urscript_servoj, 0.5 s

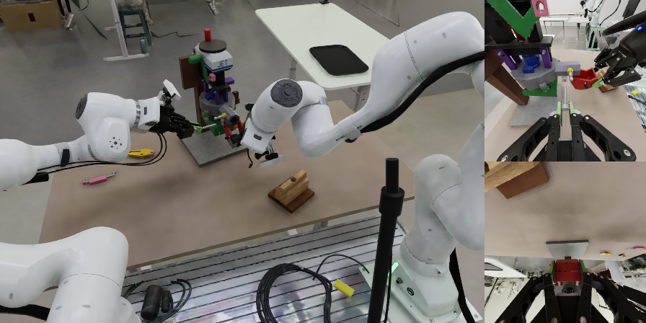R joints 80 -9 -33 -137 -52 149 -103, 418 -10 158, 56 13 -82, -21 98 0, 55. L joints -103 -66 85 -143 37 163 40, 492 120 190, 19 -84 -51, -98 -22 0, 19. Camera -397 231 834, 72 -21 -66, -28 -96 0
servoj([1.3912, -0.1611, -0.5708, -2.3966, -0.9065, 2.6007, -1.7991]) # right
rq_move(95) # right
servoj([-1.8054, -1.1605, 1.4892, -2.5026, 0.6523, 2.8401, 0.6943]) # left
rq_move(201) # left

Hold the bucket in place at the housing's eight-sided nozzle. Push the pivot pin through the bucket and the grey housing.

servoj([1.3924, -0.1201, -0.5799, -2.3621, -0.8701, 2.6173, -1.8289]) # right
rq_move(211) # right
rq_move(255) # left
